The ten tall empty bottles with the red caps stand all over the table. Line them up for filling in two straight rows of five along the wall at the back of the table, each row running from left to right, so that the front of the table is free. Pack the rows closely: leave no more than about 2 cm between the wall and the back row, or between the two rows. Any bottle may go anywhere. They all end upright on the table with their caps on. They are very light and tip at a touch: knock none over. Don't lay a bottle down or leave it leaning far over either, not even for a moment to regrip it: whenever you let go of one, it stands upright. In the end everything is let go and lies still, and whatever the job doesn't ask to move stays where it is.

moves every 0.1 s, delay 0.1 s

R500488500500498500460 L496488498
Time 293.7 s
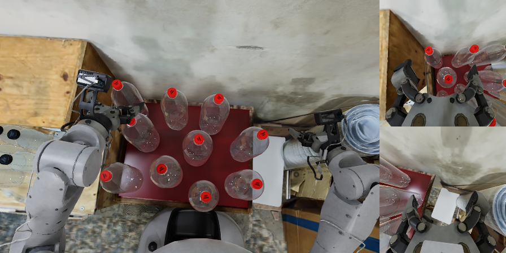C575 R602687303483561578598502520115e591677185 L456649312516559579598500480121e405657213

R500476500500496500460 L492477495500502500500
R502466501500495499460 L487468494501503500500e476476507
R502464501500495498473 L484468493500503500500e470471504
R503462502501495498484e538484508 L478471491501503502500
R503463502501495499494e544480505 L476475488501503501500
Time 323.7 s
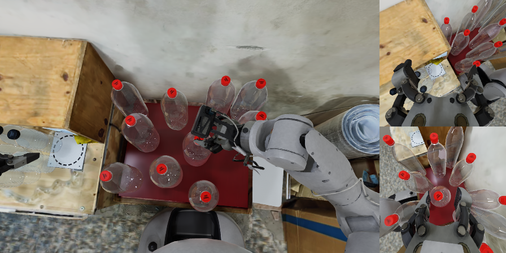C575 R509657288428564526534500594061e613649230 L406632280542564564584500445121e387630172

R498503494500498500500e504495500
R499502495500498499500
R498502494
R499501496
hold
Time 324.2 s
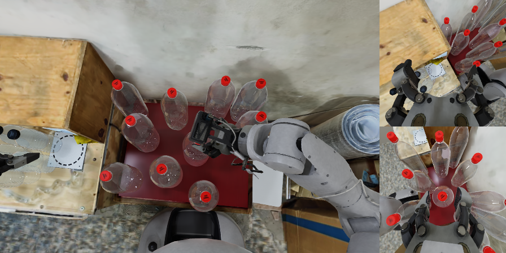C575 R507658285427564524531500595061e614648230 L406632280542564564584500445121e387630172

hold
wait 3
R501509500
R501518500
R500524499
R501523500
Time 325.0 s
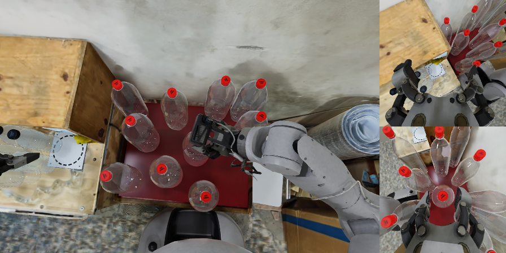C575 R508664285428564524531499595061e615649228 L406632280542564564584500445121e387630172

R501517500
R500508500499499500460
R500502500500499500460
R499500500500500501468
R499499500500500501487
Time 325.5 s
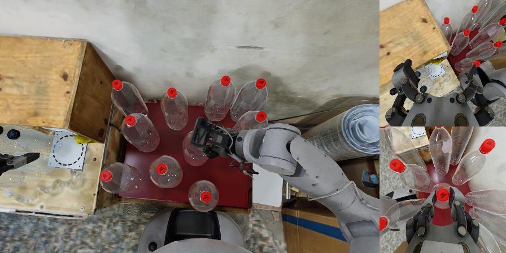C575 R508668285427565523531500595031e615651227 L406632280542564564584500445121e387630172

R500499500500500500487
R500499500500500500487
R500485500
R500471501
R499475503
R498489502
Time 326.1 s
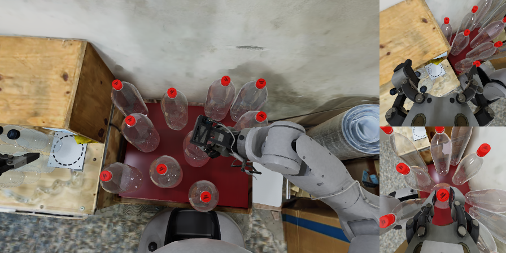C575 R508662285428565524531500595031e615649228 L406632280542564564584500445121e387630172

R498498500
R498498500
R498498500
R499498500
R499498500
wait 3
R506499506500502500490
R513499513500504500490
R520500520500507500490
R523500523500508500490
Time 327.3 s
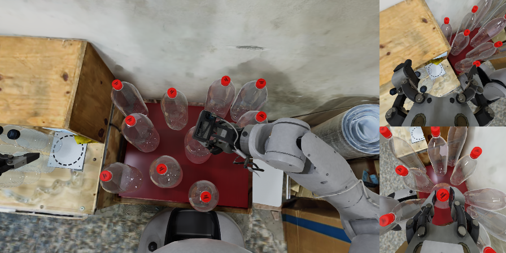C575 R513661290429565528536500593031e616648228 L406632280542564564584500445121e387630172

R525500524500508500490
R525500525500508500490
R523503523500507500490
R520505520500506500490
R516505515500505500490
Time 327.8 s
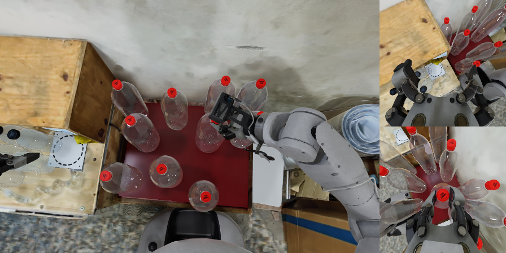C575 R523662301433565536547500588031e619647226 L406632280542564564584500445121e387630172

R512507511500504500490
R510508509
R509508507500502500490
R508507507e499505495
R506506506500502500490e499505496
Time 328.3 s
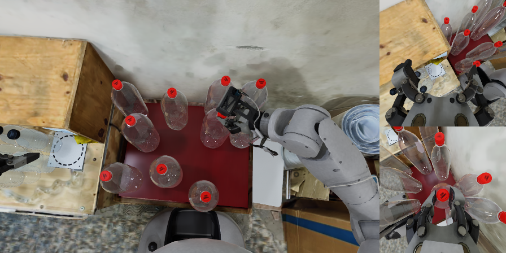C575 R527665305434565538550500587031e620647225 L406632280542564564584500445121e387630172

R503504503
R502504502
R503506502
R503508502
R503507502500501500490
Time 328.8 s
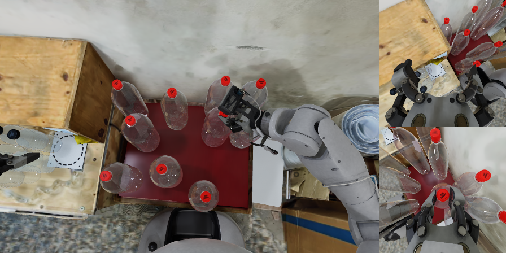C575 R528667306434564539551500586031e619648224 L406632280542564564584500445121e387630172

R502504501
R502502500
R502502501
R501502501
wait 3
R501501500500500500532
R501501500500500500532
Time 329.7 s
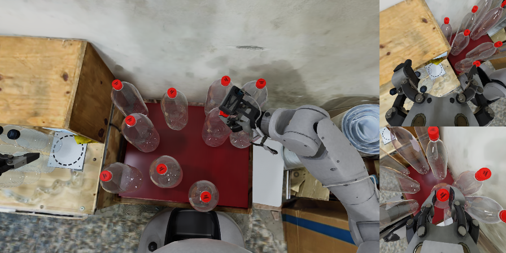C575 R528668306434564539551500586047e619648224 L406632280542564564584500445121e387630172

R501501500500500500524
R501501500500500500506
hold
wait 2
R499488500
R498476501
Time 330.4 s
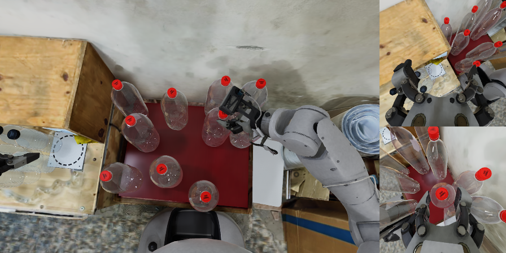C575 R529666306435565539552501586061e618648226 L406632280542564564584500445121e387630172

R489469505501501500500
R481471509501502500500
R472478510501502501500
R469486512501503500500
R466494512500502500500
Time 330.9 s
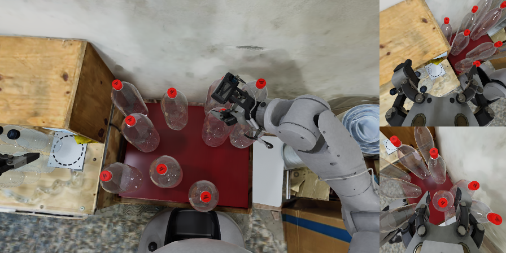C575 R520657311437565543556500583061e612647233 L406632280542564564584500445121e387630172

R465496512500502501500
R466498512500503500500
R466498511500502500500
R466498511500502500500
R467499512500503500500
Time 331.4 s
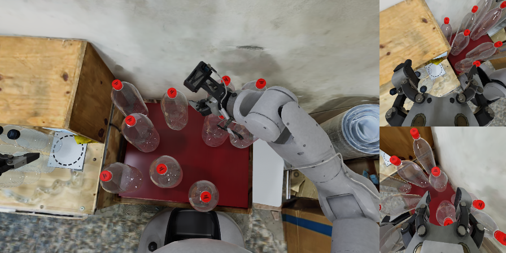C575 R505656318440565547561500579061e600647242 L406632280542564564584500445121e387630172

R478498506
R480498505
R480499508500502500500
R479499507
R485499503
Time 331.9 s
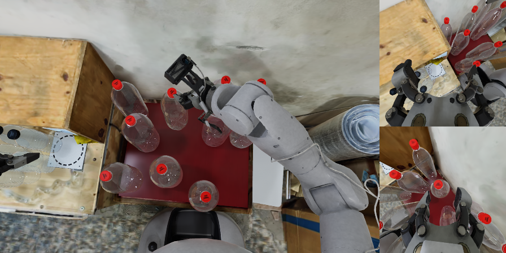C575 R494657322441565548564500577061e590646247 L406632280542564564584500445121e387630172

R489501503500501501500
R490502503
R489502502
R491502502500501500500
R492501502
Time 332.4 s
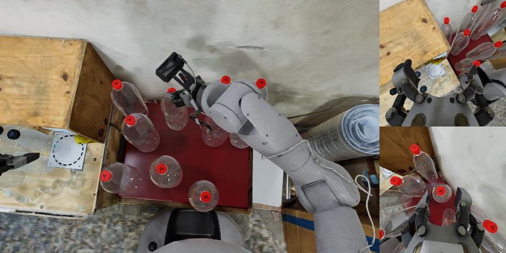C575 R491658323442565550565500576061e587645248 L406632280542564564584500445121e387630172

R492501502
R492501502
R492501502
R495500500
R497499499
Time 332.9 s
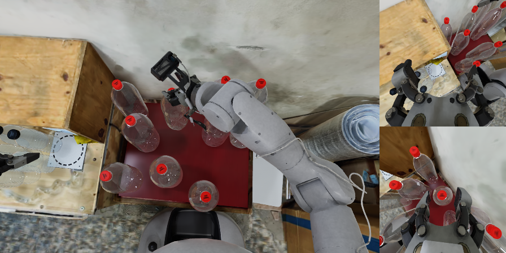C575 R488659325442565550565500576061e584645249 L406632280542564564584500445121e387630172

R498498499
R498498499
R498499499
R498499499
R498499499
R498499499
R498499499
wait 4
R500508500
R500518500
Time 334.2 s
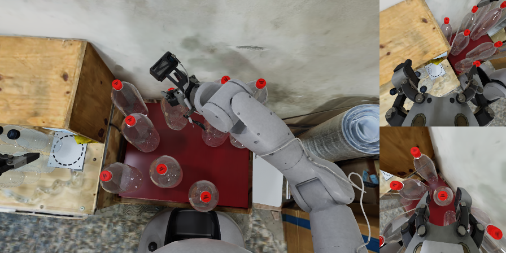C575 R487659325442564550565500576061e584646249 L406632280542564564584500445121e387630172

R501526499
R503527500
R503520500
R502511500500501499460
R502504501500501499460
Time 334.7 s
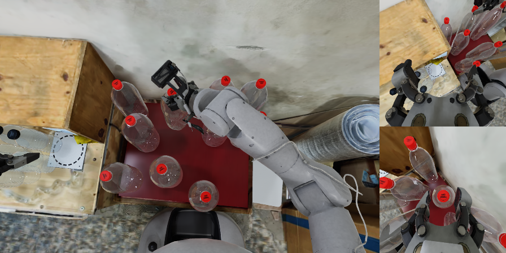C575 R487668324442564550565499576040e584649247 L406632280542564564584500445121e387630172

R501502500499500500468
R501502500499500500487
R501502500500500500487
R501501500500500500487
R501487500
R501473500
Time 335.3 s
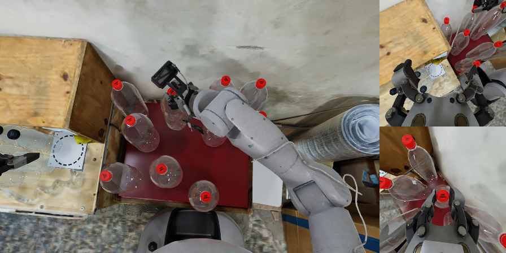C575 R488667324443565550565499576031e584648247 L406632280542564564584500445121e387630172

R500477501
R500490501
hold
hold
R507500505499502500490
R513500511499504500490
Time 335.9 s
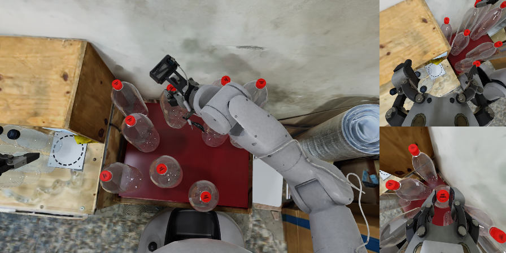C575 R488661324442564550565499576031e584646248 L406632280542564564584500445121e387630172

R521500517499506500490
R524501520500507500490
R524504520500507500490
R521506517500506500490
R516505513500505500490
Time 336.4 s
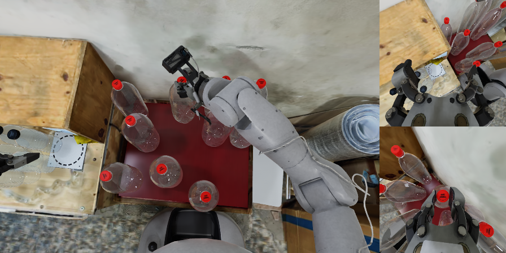C575 R498663333448565556573500568031e587646248 L406632280542564564584500445121e387630172

R512507510500503500490
R510508508500503500490
R510508507
R507506505
R507506505500502500490
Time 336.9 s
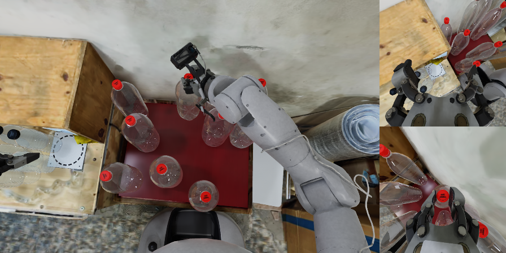C575 R501666336450565558575500566031e588646247 L406632280542564564584500445121e387630172

R505504504
R504505503
R504506503
R504508502
R503506502
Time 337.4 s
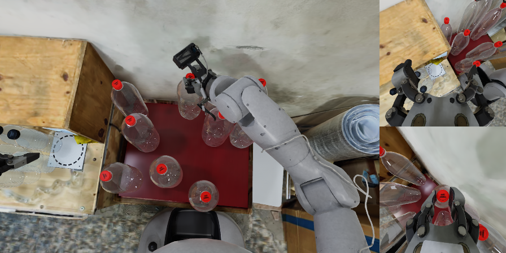C575 R502667337451564558576500565031e588647247 L406632280542564564584500445121e387630172

R502503501
R502501501
R502502501
R502502500
R502501501
R502502501
R502502500
R502501501
R502502501
R502502501
R502501501
R502501500
R502502500
R502502501500501500532
R501501501500501500532
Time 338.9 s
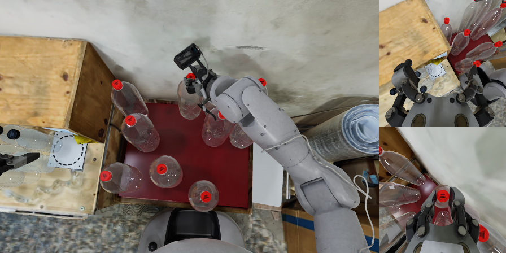C575 R503668337451564559576500564038e588647247 L406632280542564564584500445121e387630172

R501501500500500500524
R501501500500500500506
hold
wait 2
R500489500
R499477499
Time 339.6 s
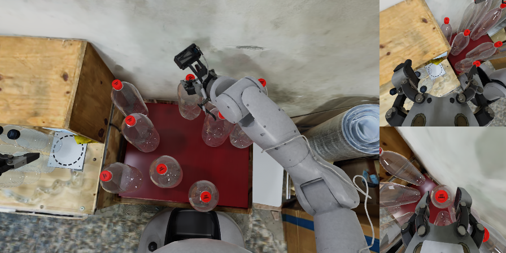C575 R503668337451565558577500564061e588647247 L406632280542564564584500445121e387630172

R491470494500497500500
R482471488500495500500
R476479484501494501500
R473486481501493501500
R472495479500492500500
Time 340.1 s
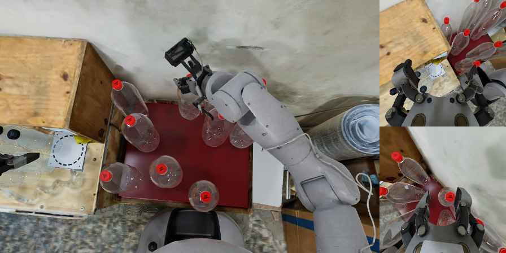C575 R495656332447564555572500570061e585644250 L406632280542564564584500445121e387630172

R471498478500492500500
R471499477500492500500
R471500477499492500500
R471501477499493500500
R471501477500493500500e484505499
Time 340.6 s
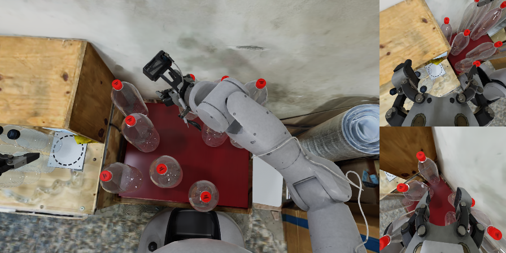C575 R482656321440564548562500578061e580644250 L406632280542564564584500445121e387630172

R471501477500492500500e483505499
R471501477499493500500
R472500478500493500500
R471501478500493499500
R482501487500496500500
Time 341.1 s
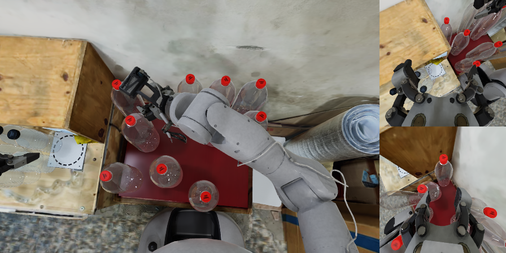C575 R467656309435564540552500586061e573645250 L406632280542564564584500445121e387630172

R485500488500496500500
R485501488500496500500
R482502486500496500500
R489501492
R491503494500498500500
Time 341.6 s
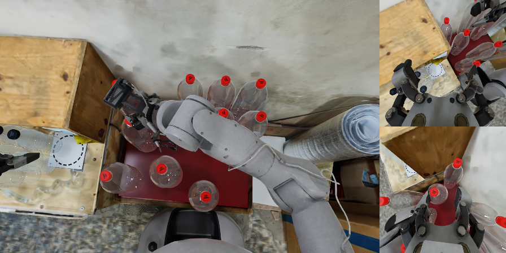C575 R461656305432564536547500588061e569645250 L406632280542564564584500445121e387630172

R492504494500498499500
R492504493500497499500
R493503494
R494503496
R493503495499499500500
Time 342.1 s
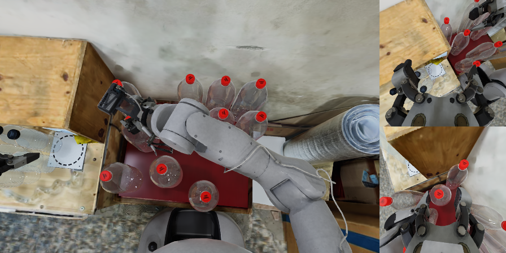C575 R458657302432564535545499589061e568645250 L406632280542564564584500445121e387630172

R494504495499498500500
R494503495
R496502497
R498501499
hold
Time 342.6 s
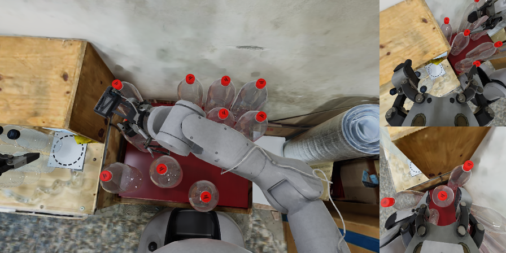C575 R456658301431565533543500590061e567646250 L406632280542564564584500445121e387630172

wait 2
R499510499
R499519499
R501526499
R503525501
R502519500
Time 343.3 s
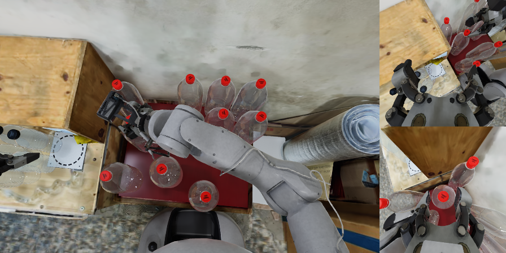C575 R455667300431564533543500590061e567648248 L406632280542564564584500445121e387630172

R502510501500500500460
R501504501500500500460
R502502501500500499468
R501501501500500499487
R501501501500500500487
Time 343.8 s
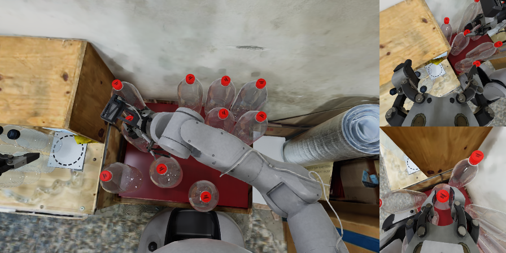C575 R455668300431564533543500590031e567649248 L406632280542564564584500445121e387630172

R501501500500500500487
R501487500
R501473500
R500476502
R499488501
hold
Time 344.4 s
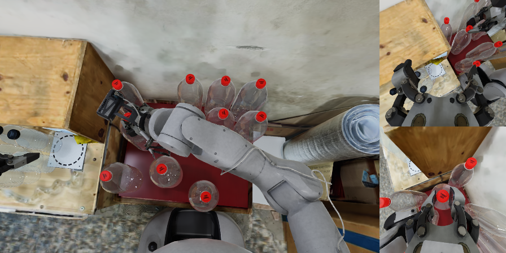C575 R456662301431564533543500590031e568647249 L406632280542564564584500445121e387630172

hold
R509499503500502500490
R519498507
R527500514500504500490
R530501519500506500490
R528501523500508499490
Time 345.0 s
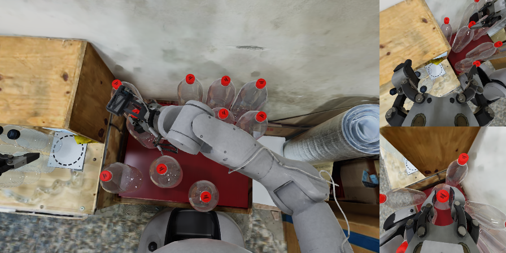C575 R464661305432564536547500588031e572648249 L406632280542564564584500445121e387630172

R525500526500509499490
R519499530500509500490
R515500533500510500490
R510500534501510500490
R505498533501509500490
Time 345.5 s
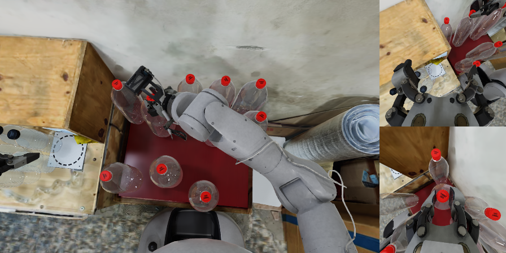C575 R473662320440565546561500579031e573646250 L406632280542564564584500445121e387630172

R503498531500509500490e483495503
R502498530500509500490e481495503
R500502526500508501490
R500504523500507501490
R500503515500505500490
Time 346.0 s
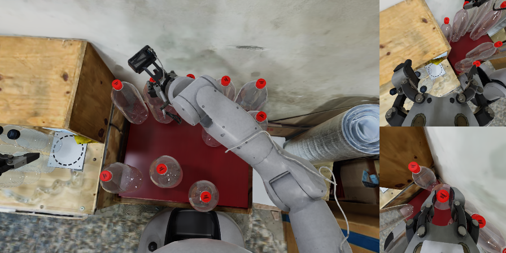C575 R474663334447565555572500569031e567644251 L406632280542564564584500445121e387630172

R500503511500503500490
R500505510501503500490
R501506510
R500505507500502500490
R500503505
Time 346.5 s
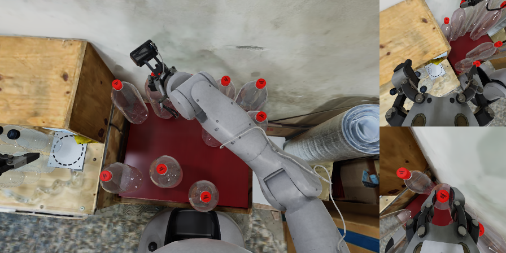C575 R475666339450565557575500566031e564643251 L406632280542564564584500445121e387630172

R499503504
R500504503
R500506503500501500490
R500506503
R500504501
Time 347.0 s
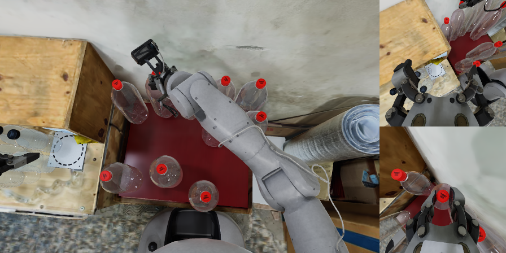C575 R475668340450565558576500565031e563643251 L406632280542564564584500445121e387630172

hold
hold
hold
R500501500501500499532
R499501500501500500532
R499501500500501500524
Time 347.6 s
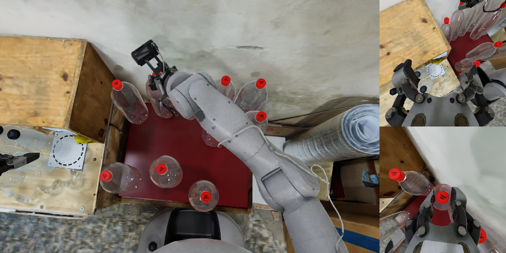C575 R475668340450564558576500565056e563643251 L406632280542564564584500445121e387630172

R500500500500501500506
hold
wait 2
R500489500
R498476499501500501500
R488469498503498503500
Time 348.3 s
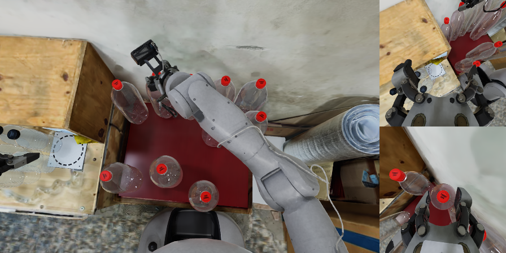C575 R474663340450563559576499564061e561642252 L406632280542564564584500445121e387630172

R479471495503497503500
R472480492503497503500
R468486491503497503500
R467495491502497502500
R466498491502496502500
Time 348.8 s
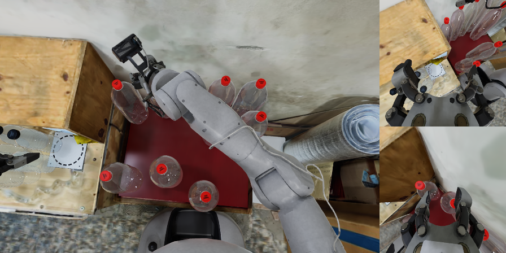C575 R461656337445559560573500568061e557639252 L406632280542564564584500445121e387630172

R479499494501497501500
R482500495501498501500
R480500496502498501500
R478501494502497501500
R487500496
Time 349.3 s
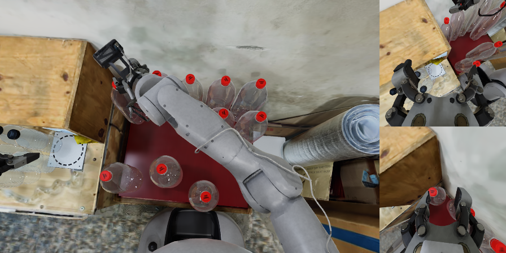C575 R450656334441555559570499571061e550638251 L406632280542564564584500445121e387630172

R491501497500498501500e499494502
R490502498e499494503
R493503500501499500500
R493503499
R492502497501499501500
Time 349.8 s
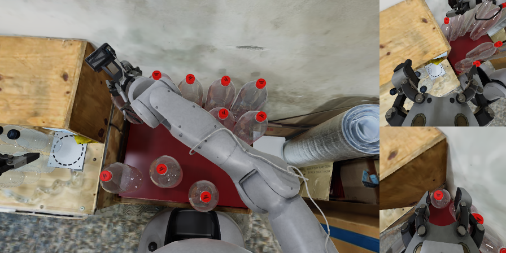C575 R446657333439554558569500573061e548636251 L406632280542564564584500445121e387630172

R492502497
R493503498500498500500
R494503498e500494502
R497501499e502495503
hold
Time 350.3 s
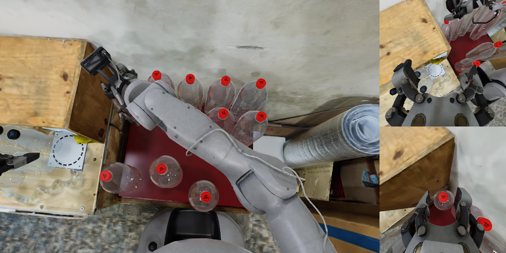C575 R443658331437554556567500574061e547635251 L406632280542564564584500445121e387630172

R502500503
R501500502
hold
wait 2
R500509500
R500518500
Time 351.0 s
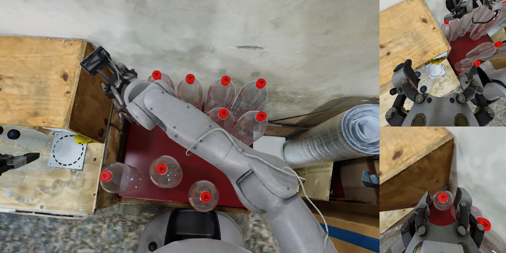C575 R443659332437553557567500574061e547635251 L406632280542564564584500445121e387630172

R501526499
R501525500
R501519500
R501510500500500500460
R500503499500500500460
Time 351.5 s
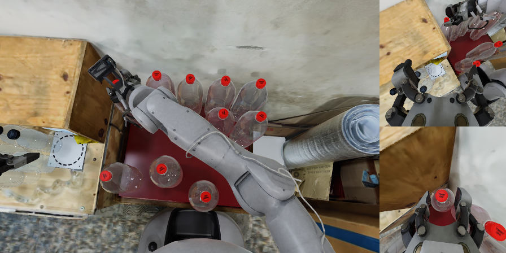C575 R443668332437553557567500574040e547638249 L406632280542564564584500445121e387630172

R500501499500500500468
R500500499500500500487
R500501500500500500487
R501501500500500500487
R501487500
R500472500
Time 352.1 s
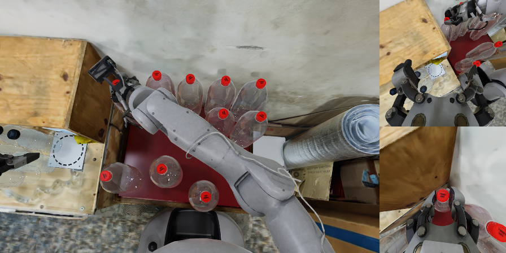C575 R443666331438554556567500574031e547638250 L406632280542564564584500445121e387630172

R499476501
R499489501
hold
hold
R503501510500503500490
R505502519500506500490
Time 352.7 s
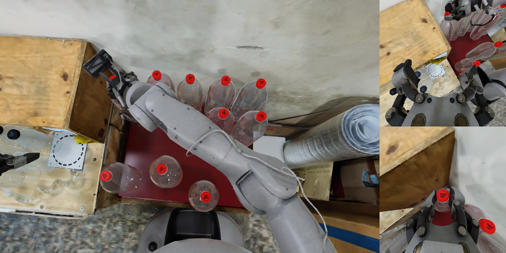C575 R444662334439554558569500572031e546635250 L406632280542564564584500445121e387630172

R503501515500505500490
R501503510500504500490
R502505510501503500490
R503507511501503500490
R502506509500503500490
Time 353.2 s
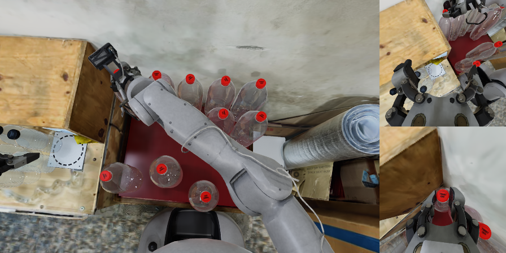C575 R446665340443553562574500568031e543633250 L406632280542564564584500445121e387630172

R500504506
R499500503
R500501502
R500504502500501501490e501496502
R500506502e500495502
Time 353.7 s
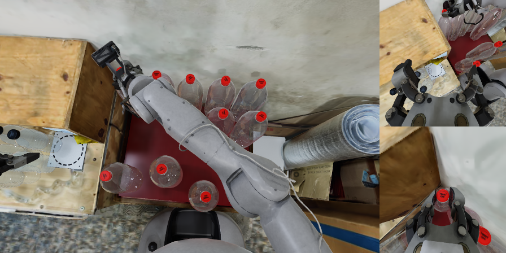C575 R446666342443553563575502566031e541632250 L406632280542564564584500445121e387630172

R503506504
R503504504
R500502502
R499501500
hold
